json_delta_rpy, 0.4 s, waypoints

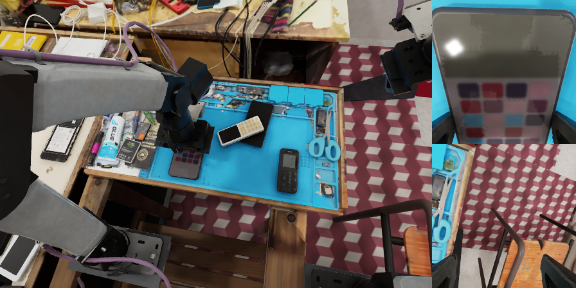R 357 -263 213, 24 -21 -95, 26 -93 27, 68. L 255 147 20, -2 0 -100, -1 -100 0, 77. Camera 51 -2 560, 37 14 -92, 17 -98 -8

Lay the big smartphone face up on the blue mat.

{"right": {"position": {"x": -0.1, "y": 0.0, "z": 0.0}, "grip": 0.77}, "left": {"position": {"x": 5.4, "y": 1.0, "z": 2.9}, "rotation": {"roll": -0.1, "pitch": -0.7, "yaw": 0.4}, "grip": 0.71}}
